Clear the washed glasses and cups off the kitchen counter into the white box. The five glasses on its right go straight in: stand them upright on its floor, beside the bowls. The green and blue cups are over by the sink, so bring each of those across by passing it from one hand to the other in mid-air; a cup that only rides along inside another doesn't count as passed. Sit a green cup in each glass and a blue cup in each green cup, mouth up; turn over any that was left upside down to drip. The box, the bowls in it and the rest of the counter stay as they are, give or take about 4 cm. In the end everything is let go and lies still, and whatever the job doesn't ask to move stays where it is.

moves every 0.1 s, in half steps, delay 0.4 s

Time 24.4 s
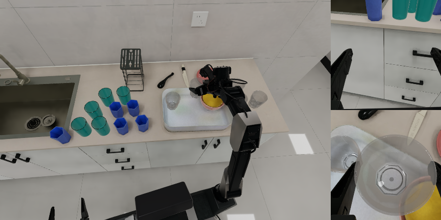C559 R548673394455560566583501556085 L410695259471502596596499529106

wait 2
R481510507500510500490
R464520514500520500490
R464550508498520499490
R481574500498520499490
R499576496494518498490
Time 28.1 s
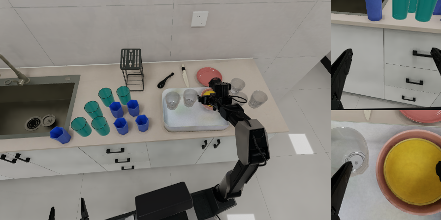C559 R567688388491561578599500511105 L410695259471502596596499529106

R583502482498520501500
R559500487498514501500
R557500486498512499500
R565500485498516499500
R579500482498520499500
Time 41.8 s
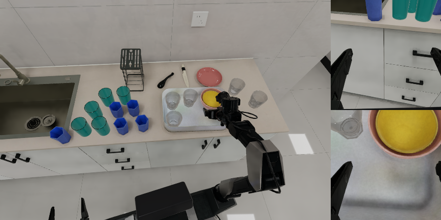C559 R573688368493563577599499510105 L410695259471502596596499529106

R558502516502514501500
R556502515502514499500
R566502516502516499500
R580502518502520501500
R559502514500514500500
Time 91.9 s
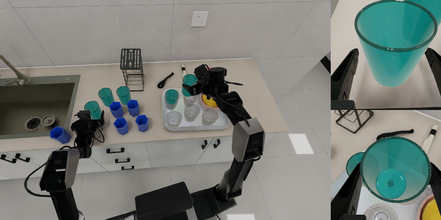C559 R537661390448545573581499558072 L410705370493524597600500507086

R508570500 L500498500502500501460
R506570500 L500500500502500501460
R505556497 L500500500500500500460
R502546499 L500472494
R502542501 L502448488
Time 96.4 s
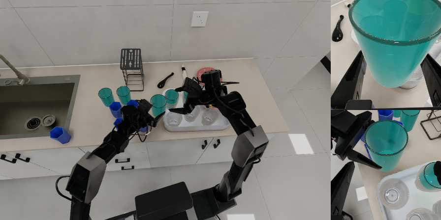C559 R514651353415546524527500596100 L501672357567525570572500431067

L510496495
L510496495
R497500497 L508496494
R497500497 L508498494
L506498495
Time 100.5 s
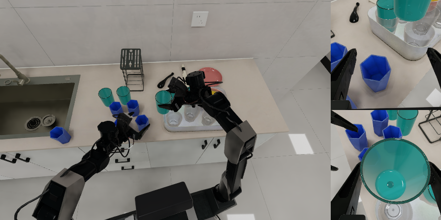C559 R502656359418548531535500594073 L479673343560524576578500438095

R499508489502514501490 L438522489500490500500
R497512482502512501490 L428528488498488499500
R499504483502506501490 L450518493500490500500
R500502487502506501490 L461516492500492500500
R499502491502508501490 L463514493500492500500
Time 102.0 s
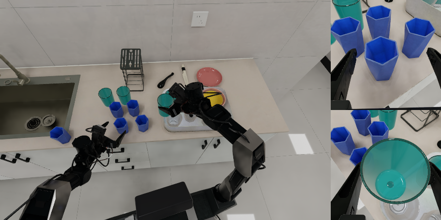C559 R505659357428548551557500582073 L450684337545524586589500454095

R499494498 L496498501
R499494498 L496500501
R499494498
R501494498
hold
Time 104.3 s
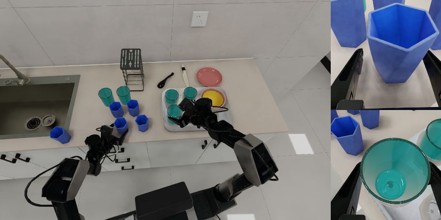C559 R516681356428545552558499581073 L450707348543525587590500456077

R502528501498502499516 L506468502502500501460
R502516501498502499516 L506438502500500500460
R502508501498500499514 L508410502504506499490
R501506502 L507402504507512498490
R501506502 L506410502504514499490
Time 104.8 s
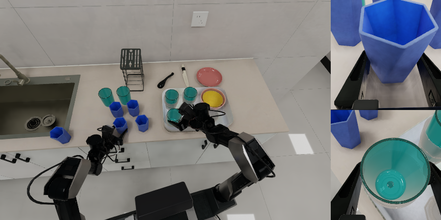C559 R516689356428546552558499581073 L450708349542526587590500456059

R501506502 L501442504504506499490
R504492499 L517444505504508499490
R507478498 L538444505502512501490
R507464498 L550432509502514501490
R504470499 L538444505504510499490
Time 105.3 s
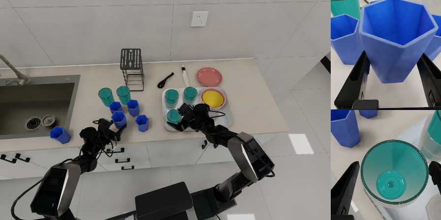C559 R517690356428546552558499581087 L452691348548525584587500450059

R503462497503496503500 L547462504504510499490
R502454494500492500500 L565474505502514499490
R501440496502492501500 L583470509502516499490
R501454498504494501500 L558480507502510499490
R499456498504492501513 L559482506502510501490
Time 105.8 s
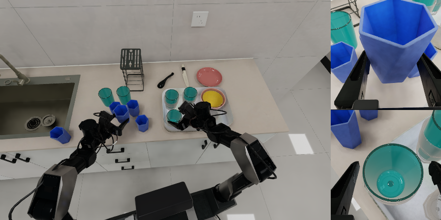C559 R517687355428547551558500582087 L458680350553525581583500445059

R494450494500488500513 L569488509500512500490
R490436497501486502507 L585482509502516499490
R494454500502492501500 L559488506502510501490
R493460502502492501500 L557488505500510500490
R489458496500486500500 L569488507500512500490
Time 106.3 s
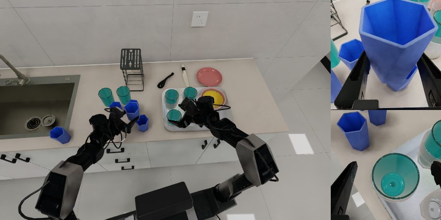C559 R517677353424547545551500586096 L472676352561525575578500437059

R486448498502486501500 L579478508502514499490
R491460501500492500500 L561486504502510499490
R494468500500492500500 L549490505502508499490
R492474500500492500500 L545492503500508500490
R494474500500494500500 L543490503502508501490
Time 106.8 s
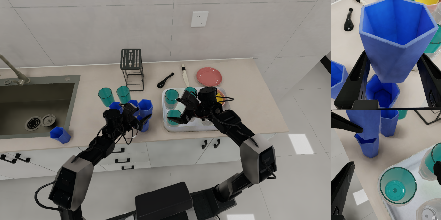C559 R514664352419546537541499591099 L487673354568525569572500430059

R494478500500494500500 L539488502502506499490
R494482500 L534490500502506499490
R496486501500496500500 L528492498
R496490499 L523494499
R496490499500496500500 L523494499500504500490
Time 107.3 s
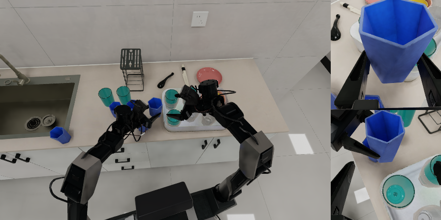C559 R513657351417546532535499594099 L497673355572525565567500426059

R496490499 L523492499
R496488501500496500500 L523490499500504500490
R496492499 L518494497
L511494497
L509496497
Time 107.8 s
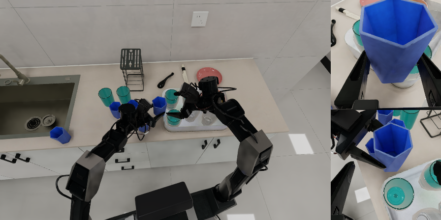C559 R512654351416546529533499595099 L501671356573524564566500424059

L507496496
L507496496
L507498496
L507498498
L504498499
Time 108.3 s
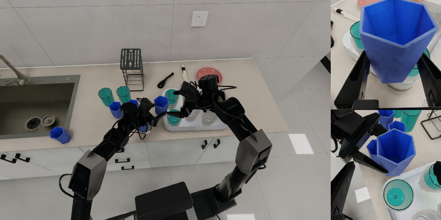C559 R511652351416546528531499595099 L503671356574525563565500424059

hold
hold
hold
R480514511
R458528521
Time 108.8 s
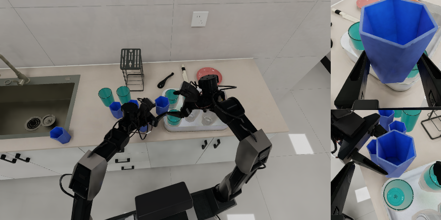C559 R511652351416546528531499595099 L504671356574524562564500423059

R449542524
R448548520
R465542512497498497483
R477538508498498499483
R489522503500500500460
R494512498498500499460
R496500499500500500460
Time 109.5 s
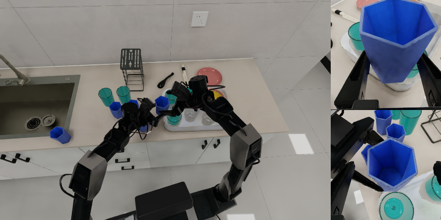C559 R503659356416546529532499595096 L504671356574524562564500423059

R498498501500502500460
R498500501500502500460
R497500503500502500460
L501500498500502500538
L501500498500500500538
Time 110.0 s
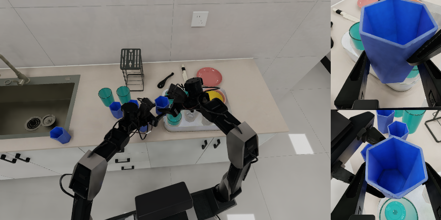C559 R501663356416546527530499595061 L504671356574524563565500424059

L500500500500500500531
R499496498 L500502500500500500511
R499496498
hold
hold
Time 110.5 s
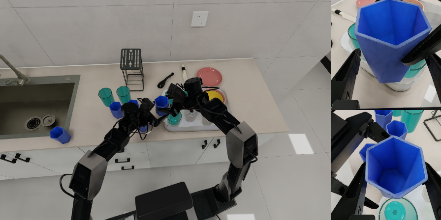C559 R501663357416547528532500595061 L504671356574524562564500423089

hold
L478496485
L459488469
R510500507 L437486466500490500500
R518500516 L422486476502480499500
R521500519500504500490 L428498482500478500500
R521504521498512499490 L428512495498478501500
R515506513498516499490 L425516506500476500500
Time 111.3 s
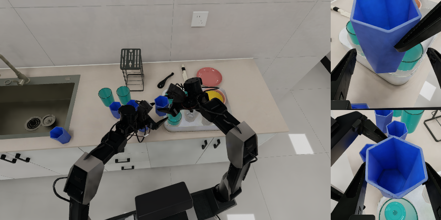C559 R500663356416547528531500595061 L501670352574525562564500423095

R512504510500518500490 L423522514500474500500
R510498507500516500490 L426524517498474499500
R510496507500516500490 L425524519498474499500
R508498507500516500490 L427520519500476500500
R505498504500516500490 L425522519500476500500
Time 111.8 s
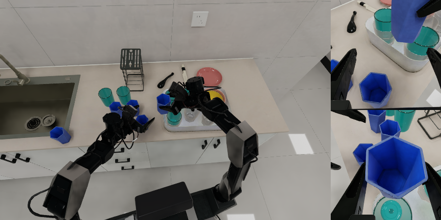C559 R503663360418547533538500593061 L483670350562524575577501436095

R505498506500516500490 L425524521500474500500
R505498506502516501490 L426524521499474502500
R502498507500516500490 L427524519498474499500
R501498504500514500490 L427524519498474499500
R498498506500514500490 L430522518500476500500
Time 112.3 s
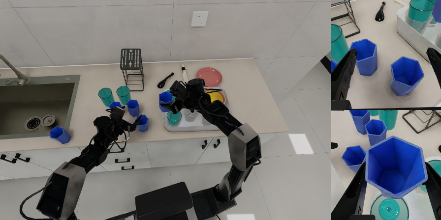C559 R505663363424547546552500586061 L467676354545524586589500454095

R499498504500510500490 L454516513500486500500
R498500501500506500490 L462516509498488499500
R499500502500508500490 L464514510500488500500
R499500504500508500490 L461512511500486500500
L468514509498488499500
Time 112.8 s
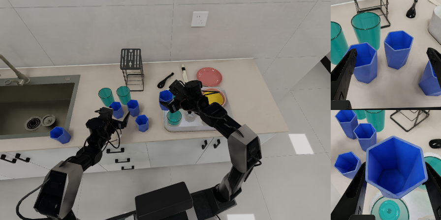C559 R506663365431547555563500578061 L451680358527523593596500472095

R499502502500504500490 L475510507500492500500
R499502502500506500490 L477508506500494500500
R498502501 L477508506499492502500
R498502501498504499490 L477508506499492502500
L482506505500494500500
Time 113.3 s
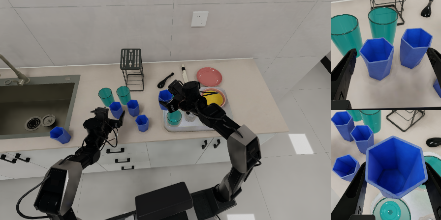C559 R505663366434546559567500575061 L444683360519524595598500480095

R500502500501502498490 L482506505498494499500
L487506502
R500504500 L491502501
L493502502
L493500502
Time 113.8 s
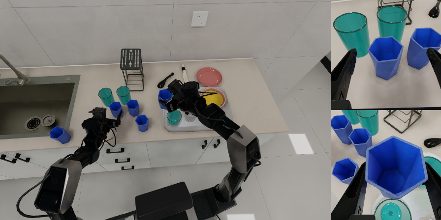C559 R505662366436546562569500572061 L440684361515523596599501485095

L493500502
L493500502
L496502501
hold
hold
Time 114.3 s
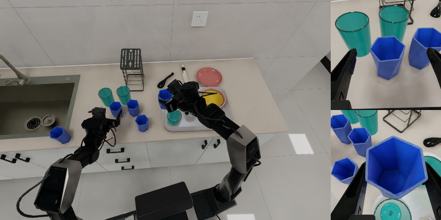C559 R505662366436546562569499572061 L440684362514524596599501485095

hold
R511502524 L500524513
R523506549 L503548526
R535510569 L506570535
R543514578 L508574536
R536512567 L505560531
R532528560 L504548526
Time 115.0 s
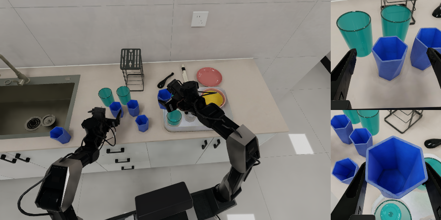C559 R505662367435546561568499573061 L439686363513523596599500486095

R530544557 L505542525
R525544547 L504532520
R518560529 L503524518502500501481
R509570511 L504522516502500501481
R510566501 L503516511502500499489
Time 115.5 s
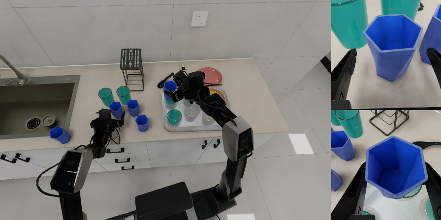C559 R512665382435546561568499573061 L440702370513525596599500486095

R508564500492500498490 L503508505500500500460
R505548504 L501500502500500500460
R506540502 L501496502502500501460
R508538500 L502496501502502501460
R506520500500502500528 L500470487502502501460
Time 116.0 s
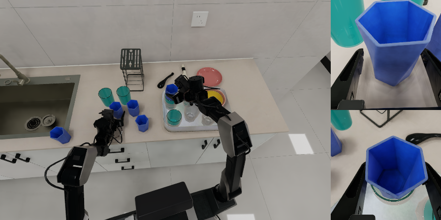C559 R514679387436547561569499573061 L441708374513525596599500487070

R506510502500502500528 L498444472502500501460
R504506499500500500524 L498446479
R504504501500500500506 L501442477502508499490
R504504501 L501444469500516500490
R504502501 L497432463500518500490
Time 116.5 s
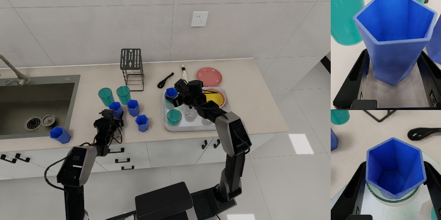C559 R514685387435546561568499573073 L440707372513526596599500487060

R504502501 L493440475504510499490
R509490497 L510444476504510499490
R514478490 L525444472502516501490
R517470486 L533436466500520500490
R511470491 L523442480504512499490
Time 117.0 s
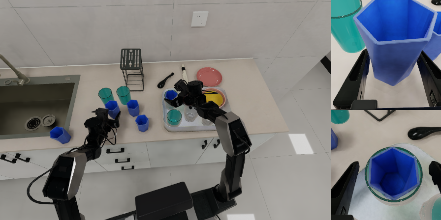C559 R514686387435546561568499573088 L440693366521525594598500479060

R509464484502496501500 L543456488506512500490
R510458476500490500500 L568470490502518501490
R513446471502486501500 L584474486500522500490
R512454483504492501500 L560474489502516499490
R503460476502490501512 L561480494504514499490
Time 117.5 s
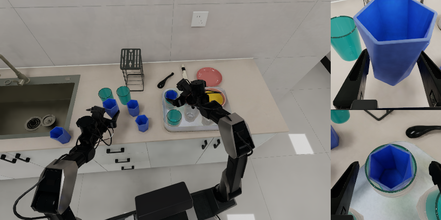C559 R517683385436547560568500573088 L443681360529524592595500470060

R495462463502484501512 L573482495502516501490
R495456456502482501507 L590482494502520501490
R497460468502486501500 L566486495502516501490
R494462467501486502500 L562488494502516501490
R489464461501484502500 L573488495502518499490
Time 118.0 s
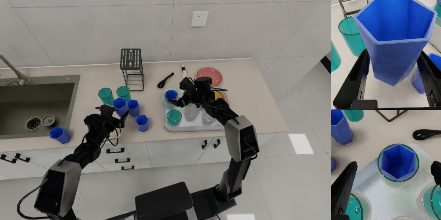C559 R518675379430547553560500580096 L457678358540525588591500459060

R487460454502482501500 L588484494502520499490
R492466466502486501500 L567488493502514501490
R490466465502486501500 L565488493502516501490
R486466456502482501500 L573488495500518500490
R484460451502480501500 L582482492502520499490
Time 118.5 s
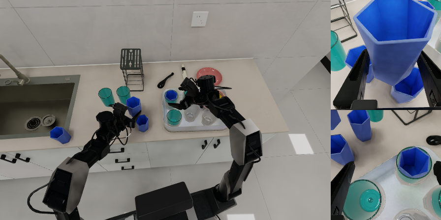C559 R517667370423547543549501587099 L473675358551525583585500448060

R488466463502486501500 L565484493502516499490
R489472469502488501500 L554490494502512499490
R488478471502488501500 L550490494502512499490
R489478474502488501500 L549490492502512501490
R491482476500490500500 L542490494502510501490
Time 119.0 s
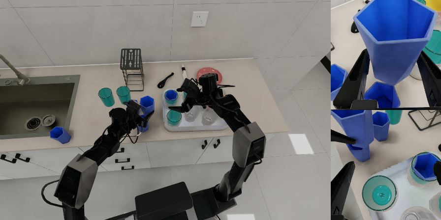C559 R515660361418547533537500593099 L489673357560524576578500438060

R491484481499492502500 L535492494501508498490
R493488483501494502500 L529492494501508498490
R494492486500494500500 L527492494502508499490
R494490486500494500500 L525492495502506499490
R493490488502494501500 L525492493502506501490
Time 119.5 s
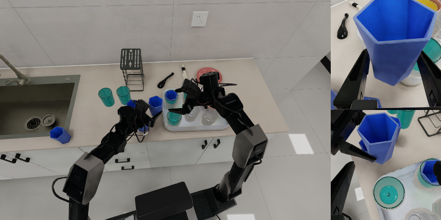C559 R514655356416547527530499595099 L498673357565525571574500433060

R493492488 L525492493502506501490
R493494488500496500500 L521492494502506499490
R494494492 L514494494
R495496494 L510496495
R495498494 L508496494
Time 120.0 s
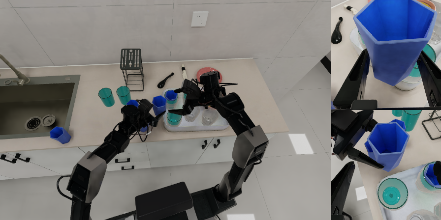C559 R513653353415546524526499596099 L502671357568525569572500430060

R495500494 L508496494
R497500495 L508496494
L507496496
L505498497
hold
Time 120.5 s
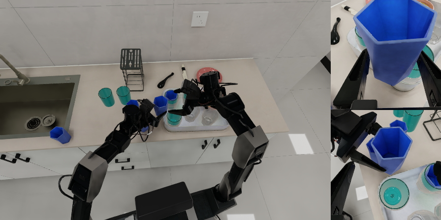C559 R513652352414546523526499597099 L503672357568525569571500429060

hold
hold
hold
R475514507
R450528512
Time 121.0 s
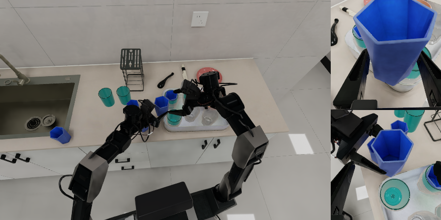C559 R512652352414546523525499597099 L504671356569524568570500429060

R440540513
R443548514499498498500
R461544511499498498483
R474540509498498499483
R490524505498500499460
R495512503500502500460
R498502501500502500460
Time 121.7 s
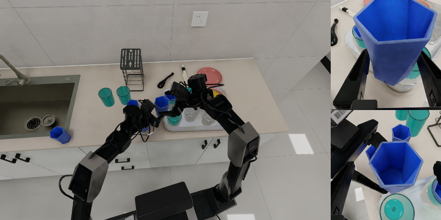C559 R502659354414546522524498597096 L504671356569524568570500429060

R496502499500500500460
R494500498500500500460
R494500498500500500460
R494500498 L499498502500500500536
R496500499 L500498500500500500536
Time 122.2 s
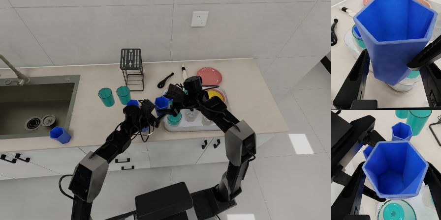C559 R500663356414546522524498597067 L504672356569525568570500428060

L500498500500500500530
R505498506 L500502500498500501510
R505498506
R503498503
hold
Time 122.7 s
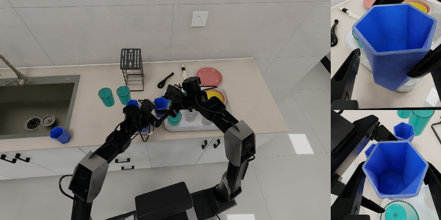C559 R499663355414547522524499597067 L504671356569524568570501428090

hold
L477496480
L455486461
R508494509500502500490 L433486465501490498500
R516488517500504500490 L417488485502480499500
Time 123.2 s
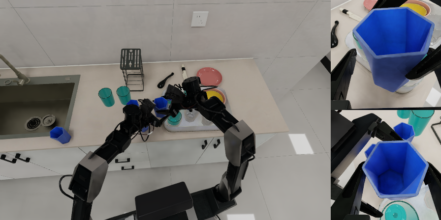C559 R499663355414547522524499597067 L504670356569524568570501428095

R522486524500508500490 L414504493499478502500
R520492523500514500490 L418514508498478501500
R518494518500520500490 L422518522498478499500
R517494514500520500490 L422518530500478500500
R511492505501512502490 L445516523500484500500
